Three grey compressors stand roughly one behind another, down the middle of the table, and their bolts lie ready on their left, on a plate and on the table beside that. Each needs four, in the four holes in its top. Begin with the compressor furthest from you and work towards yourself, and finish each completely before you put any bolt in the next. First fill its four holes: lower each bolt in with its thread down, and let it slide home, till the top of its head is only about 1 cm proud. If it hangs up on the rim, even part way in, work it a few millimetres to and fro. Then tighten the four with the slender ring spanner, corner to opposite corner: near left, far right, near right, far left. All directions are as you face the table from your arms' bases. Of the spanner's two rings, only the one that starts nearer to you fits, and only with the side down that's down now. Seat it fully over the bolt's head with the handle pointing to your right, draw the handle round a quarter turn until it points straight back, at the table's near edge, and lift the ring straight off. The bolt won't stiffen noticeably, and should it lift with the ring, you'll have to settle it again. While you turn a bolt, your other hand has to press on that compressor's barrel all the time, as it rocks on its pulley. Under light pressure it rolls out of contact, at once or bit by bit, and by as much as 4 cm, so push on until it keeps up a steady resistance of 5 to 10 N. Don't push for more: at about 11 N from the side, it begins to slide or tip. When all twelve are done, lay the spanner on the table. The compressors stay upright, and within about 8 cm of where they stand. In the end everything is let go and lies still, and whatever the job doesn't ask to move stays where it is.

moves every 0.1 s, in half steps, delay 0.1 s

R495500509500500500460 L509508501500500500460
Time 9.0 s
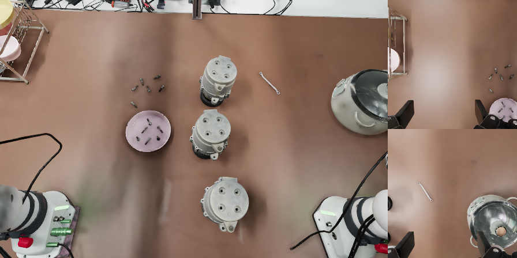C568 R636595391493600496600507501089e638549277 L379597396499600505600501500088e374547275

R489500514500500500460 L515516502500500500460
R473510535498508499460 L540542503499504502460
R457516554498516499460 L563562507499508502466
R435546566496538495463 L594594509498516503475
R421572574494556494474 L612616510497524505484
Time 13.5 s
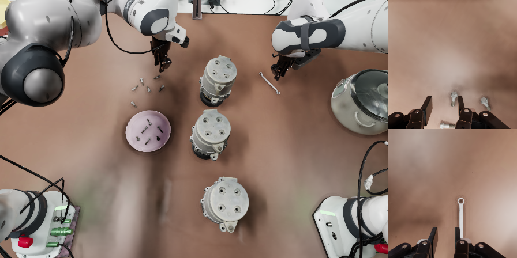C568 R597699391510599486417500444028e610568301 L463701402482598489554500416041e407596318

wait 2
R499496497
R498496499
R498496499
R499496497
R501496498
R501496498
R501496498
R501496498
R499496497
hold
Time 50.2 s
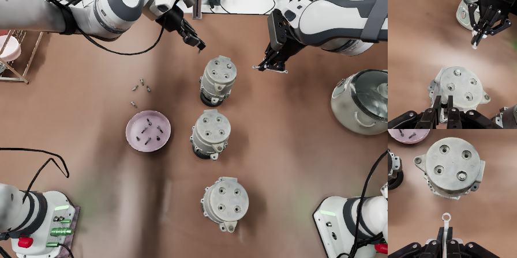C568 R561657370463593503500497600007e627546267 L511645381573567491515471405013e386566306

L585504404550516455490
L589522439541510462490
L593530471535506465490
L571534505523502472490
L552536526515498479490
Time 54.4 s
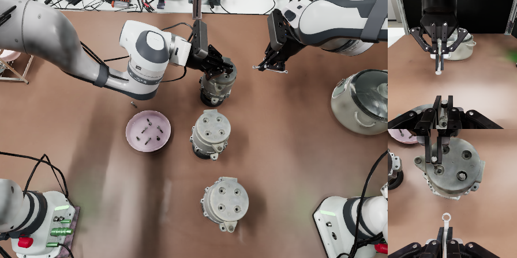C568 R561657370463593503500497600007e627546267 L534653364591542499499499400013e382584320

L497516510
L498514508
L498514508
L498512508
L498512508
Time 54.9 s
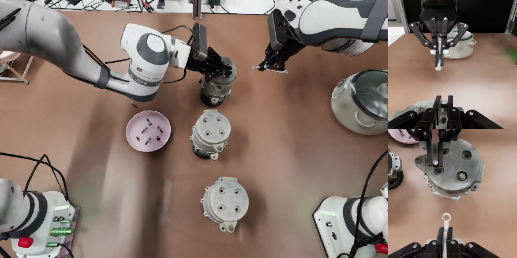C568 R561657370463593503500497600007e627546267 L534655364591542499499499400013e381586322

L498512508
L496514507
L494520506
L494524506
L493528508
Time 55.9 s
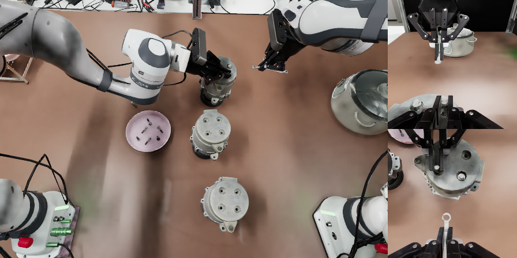C568 R561657370463593503500497600007e627546267 L534659365591541500500499400013e381590324

L494502506
L494502506
L494502506
L494502506
L495502504
L495500504
L496500502
L496500502
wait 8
L497500501499500502528
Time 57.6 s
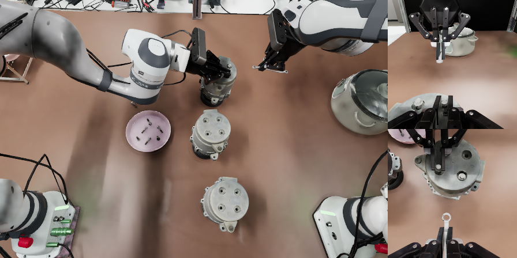C568 R561657370463593503500497600007e627546267 L533660365591542500500501400013e381590324

L498500499499500502528
L498500499500500500527
L500496496500500500519
L504496493500502500510
L506496490
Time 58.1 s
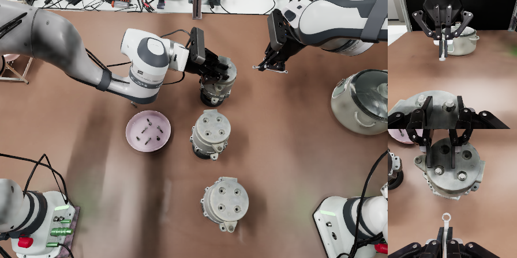C568 R561657370463593503500497600007e627546267 L532660367591542501501501400040e381590324

L506496490
L506496490
L506496490
L506496490
L506496490
L506496490
L506496490
L499488490
L492480493
L468462495492498505500
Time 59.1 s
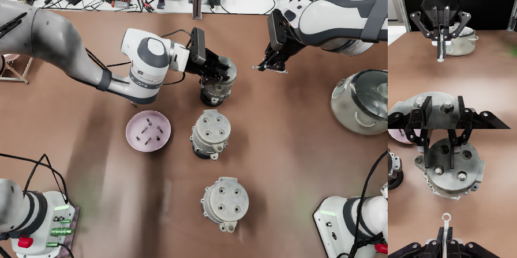C568 R561657370463593503500497600007e627546267 L533660366591542500500501400041e380589323

L445444495484496507500
L400430497469488517500
L361424495457484526500
L332436489447476539500
L316456485442470547500
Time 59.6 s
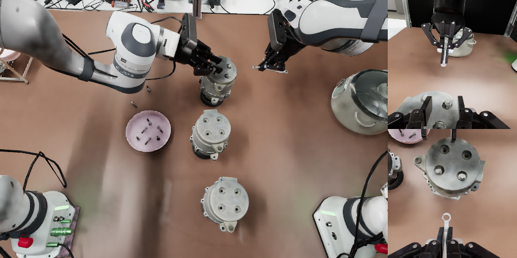C568 R561657370463593503500497600007e627546267 L522649366589546497503487401041e376575314

L312482484441464556500
L315498484439460560500
L322514491441454561500
L330526497443452562500
L342544509446448561500
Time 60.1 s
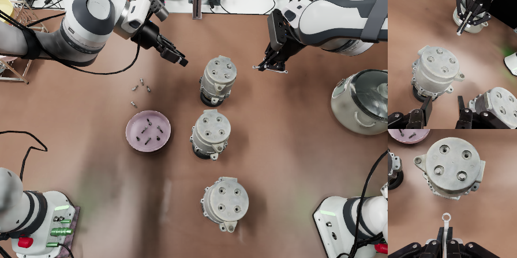C568 R561657370463593503500497600007e627546267 L491644366572568491530457415041e375553288

L355558517448446557500
L375576531451444555500
L396588539452444553500
L418598552456442551500
L438608561460442548500
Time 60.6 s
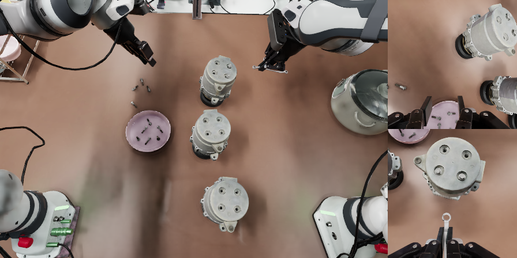C568 R561657370463593503500497600007e627546267 L462655371543589489574458448041e378550283

L454622570464442546500
L464636574465442544500
L471652576470444543500
L475664578475446543500
L485666568479454536500
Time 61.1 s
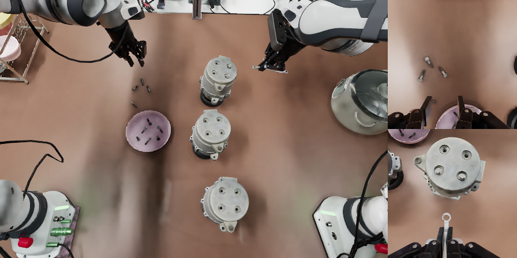C568 R561657370463593503500497600007e627546267 L447673383517598485597481488041e379559298

L496660558484462530500
L507636539488474521500
L513614526489482514500
L517586515491490507500
L517568507494496503500
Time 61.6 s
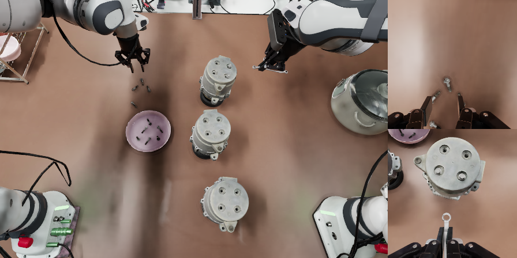C568 R561657370463593503500497600007e627546267 L442694392503598482599499511041e385573312

L517554503495500501500
L515548497495502501500
L516544496494502499500
L517542494494504499500
L517542494494504499500
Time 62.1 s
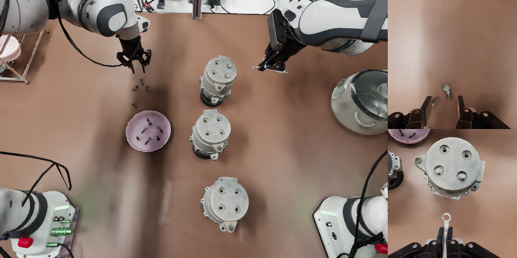C568 R561657370463593503500497600007e627546267 L442697394502598482599500513041e387576314

L518542492494504499500
L517542491494504499500
L517542491494504499500
L517540491494504499500
L517540491494504499500
L517540491494504499500
L517540491494504499500
L517540491494504499500
L516538493494502499500
L512530495
L507516500
L502504501
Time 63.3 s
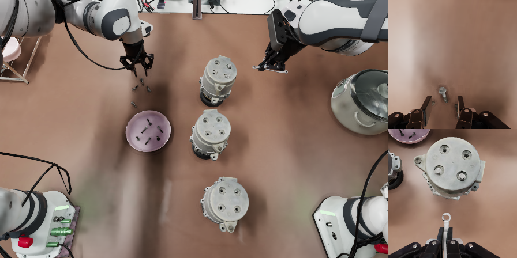C568 R561657370463593503500497600007e627546267 L444702393502598479599500512041e387579316

hold
hold
hold
hold
hold
L498504496500496500486
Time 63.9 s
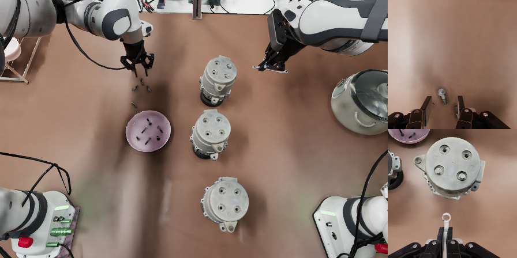C568 R561657370463593503500497600007e627546267 L444702393502598479599500512041e388580317

L493510496500488500486
L489524496500470500489
L485540494501456498500
L489544496502462497500
L494544494500474496500
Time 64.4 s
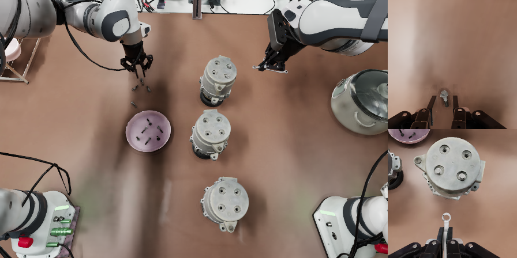C568 R561657370463593503500497600007e627546267 L443704393503598479597503524027e387580317

L500532496501486494500
L506522497501490494500
L507512500501492494500
L505508499503494495500
L506506501503494495500
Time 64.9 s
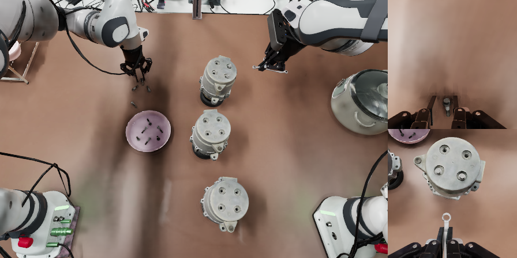C568 R561657370463593503500497600007e627546267 L442709392503598479595503530027e387582318

L506504501503494495500
L505506499503494495500
L505506499503494495500
L505506499503494495500
L505506499503494495500
L505506499503494495500
L504504498500496496500
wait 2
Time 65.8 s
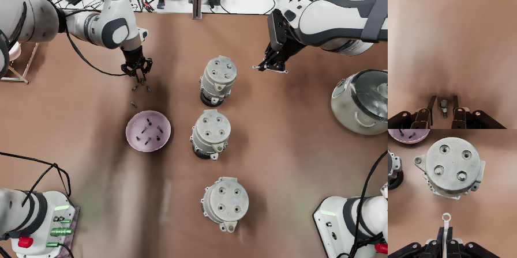C568 R561657370463593503500497600007e627546267 L442710392506598480595501532027e387582318

L498498499501500498473
L498498499501500498473
L497498498501500498476
L496498495500502500485
L496498495500502500487
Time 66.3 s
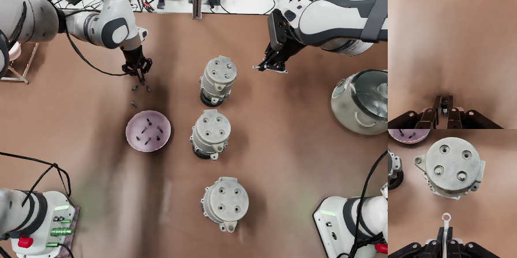C568 R561657370463593503500497600007e627546267 L443710393507598480594500533013e387582318

L496498495500502500487
L496498495500502500487
L496498495
L496498495
L496498495
L496498495
L497498498
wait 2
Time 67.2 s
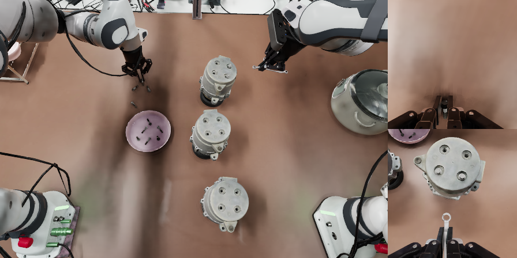C568 R561657370463593503500497600007e627546267 L443710392507598480594500533013e387581318

hold
L499488502
L500480500
L510450499501508494490
L519422495500516488490
L543390486501534475490
L559368474502548464490
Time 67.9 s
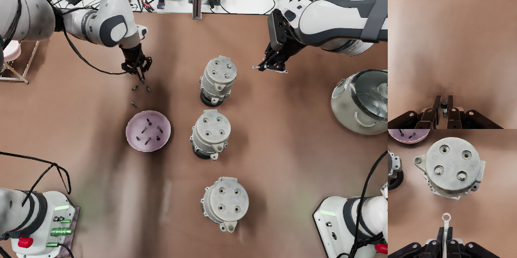C568 R561657370463593503500497600007e627546267 L444705393510598481596496528013e386579316

L572366464505562456490
L577372460508568451490
L578386458512572449490
L580398459515572446490
L582408460521572445490
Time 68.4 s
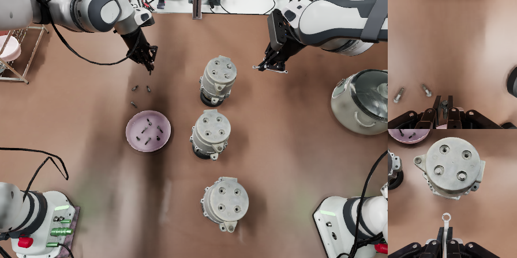C568 R561657370463593503500497600007e627546267 L459683388530593479594467489013e379571311

L583412465527570442490
L587416470533568440490
L588418473537566438490
L591420475541564438490
L597422478544560438490
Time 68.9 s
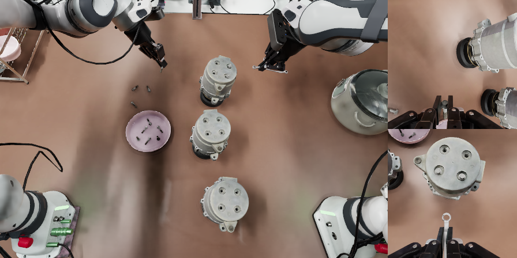C568 R561657370463593503500497600007e627546267 L475668380552582477562445444013e372568309

L603424479547556435490
L609424481548554433490
L613422481551550433490
L619420484553546434490
L628422483555542435490
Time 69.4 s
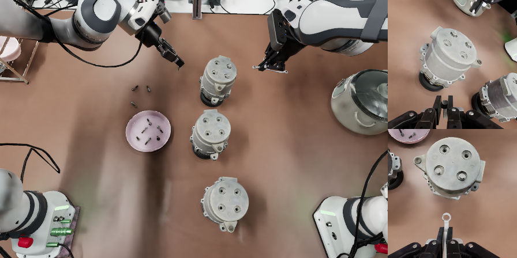C568 R561657370463593503500497600007e627546267 L493657373570567477515455412013e366572311

L636426482555538435490
L631444487548530442490
L624462494541524450490
L597484504530514462490
L575496514520508470490
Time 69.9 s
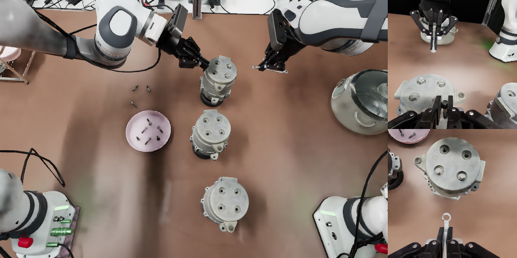C568 R561657370463593503500497600007e627546267 L515650365584550478483486403013e364583320

L548498528510504478490
L530494536505500487490
L519488539502498489490
L516484540501496494490
L515482537501496494490
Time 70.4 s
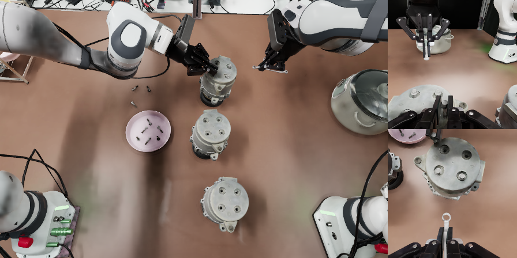C568 R561657370463593503500497600007e627546267 L521654363587544477478493403013e366592324

L514480536
L515480534
L515480534
L515480534
L515480534
L515480534
L515480534
L512480530
